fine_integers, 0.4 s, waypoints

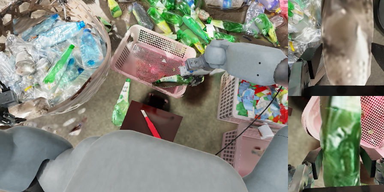R 446 -89 190, -7 17 -98, 89 46 2, 54. L 87 472 421, 8 -21 -97, -76 -65 8, 68. Camera 100 24 1209, 20 6 -98, 28 -96 0
44628,-8874,19048,-15515,-25514,-1640,5432,8747,47173,42127,27070,-12279,2447,6825

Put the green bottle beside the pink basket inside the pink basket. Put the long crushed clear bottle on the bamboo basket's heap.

44979,-26,17661,-19750,-23295,-1994,1434,24489,51680,38761,28075,-11565,1947,2718
